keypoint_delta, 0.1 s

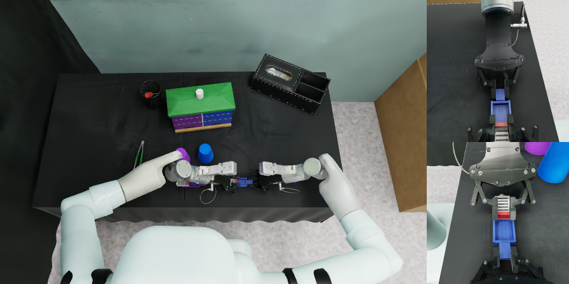R 143 1163 299, -77 64 -1, -1 1 100, 16. L 78 1143 297, 79 62 2, 3 0 -100, 17. Camera 1177, -1 93 37, 100 1 0

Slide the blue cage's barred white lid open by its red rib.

R500500500500500482500500518 L500500500500500485500500515
